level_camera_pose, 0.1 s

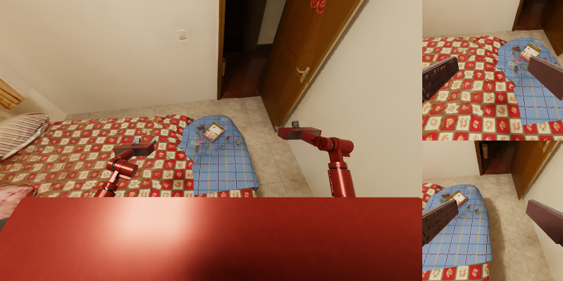R 406 670 492, 0 67 75, 100 0 0, 94. L -403 721 439, -1 67 74, 100 0 2, 94. Base. Camera 1305, -2 85 52, 100 2 0
R602667373500567575600500500094 L399680360499567574600500502094 B500500500

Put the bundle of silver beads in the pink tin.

R602671373 L399684360
